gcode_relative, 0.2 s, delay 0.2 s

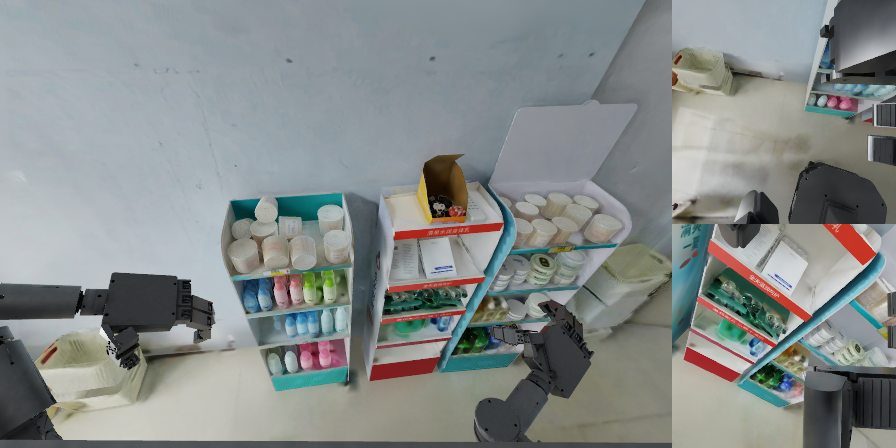R 422 -455 109, 72 16 -67, -17 98 5, 124, tips -60 -28 152, -103 -169 146, -79 -190 142, -6 -90 64. L 336 346 220, -18 38 -91, 71 -59 -39, 95, tips -59 62 141, -80 167 130, -59 195 128, -11 105 32. Base. Camera 55 0 778, 75 0 -66, 0 -100 0

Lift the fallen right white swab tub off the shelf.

T2 G91 G1 X0.0 Y0.0 Z0.0 A0.0 B0.0 C0.0 S97.5
M100 (base) 9.6 0.4 -0.7
